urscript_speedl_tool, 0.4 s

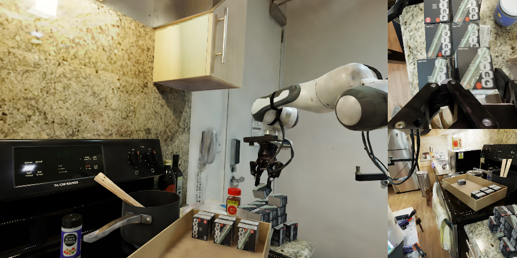R 282 205 925, -20 92 -34, -67 13 73, 48. Camera 325, 0 0 100, 100 -5 0

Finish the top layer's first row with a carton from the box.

speedl(in_tool([0.000, -0.002, 0.002, 0.00, 0.00, 0.00]), a=5)
rq_move(150)
